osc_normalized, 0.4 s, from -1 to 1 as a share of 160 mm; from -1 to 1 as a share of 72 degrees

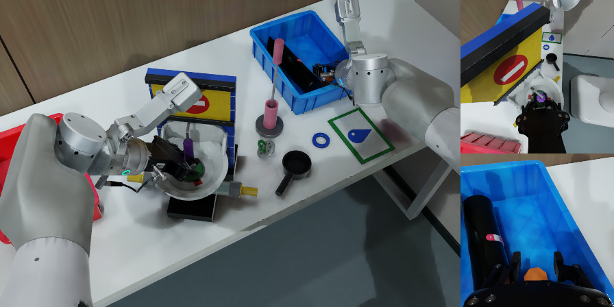R 729 -307 57, 72 -28 -63, -32 -95 5, 39. L 584 105 151, 17 -66 -73, -97 -23 -1, 16. Camera 151 252 830, 50 -26 -83, -46 -89 0

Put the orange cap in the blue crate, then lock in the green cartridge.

[0.000, 0.000, 0.000, 0.000, 0.000, 0.000, -0.11, -0.009, 0.002, 0.009, -0.002, -0.018, -0.144, 1.00]
